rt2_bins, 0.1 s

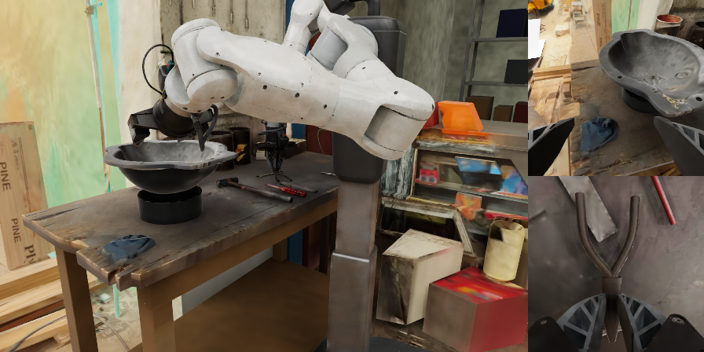R 312 -143 39, 1 0 -100, 69 73 1, 9. L 258 505 263, 71 -40 -57, -49 -87 0, 80. Camera -250 1081 416, 42 -86 -29, -90 -44 0

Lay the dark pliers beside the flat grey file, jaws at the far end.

0 107 126 126 131 132 156 255 128 128 128 128 128 128 0
